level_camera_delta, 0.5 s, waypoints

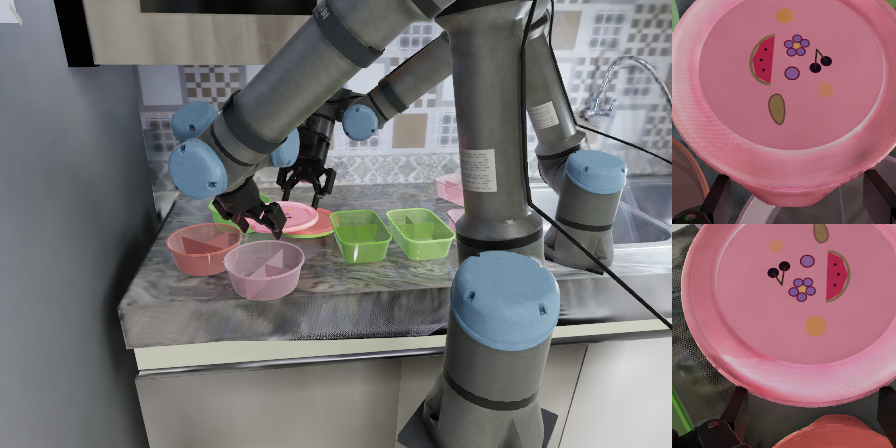R -87 402 1010, -22 84 -49, -91 0 41, 75. L -152 401 861, 22 84 49, 91 -1 -40, 75. Camera 492, 0 41 91, 100 0 0

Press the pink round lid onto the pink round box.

R486504395498499501499 L487503400501500500501
